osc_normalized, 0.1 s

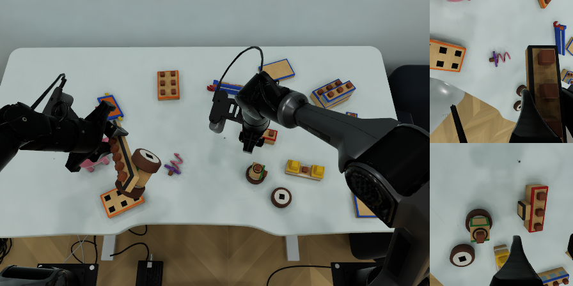R 346 -98 142, 18 -13 -97, 94 -28 21, 52. L 273 199 246, 33 -40 -85, 67 -54 51, 31. Camera -3 6 854, 40 -1 -92, 0 -100 1

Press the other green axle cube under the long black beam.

[-0.056, 0.010, -0.051, -0.022, 0.066, -0.023, -0.06, 0.000, 0.000, 0.000, 0.000, 0.000, 0.000, 1.00]
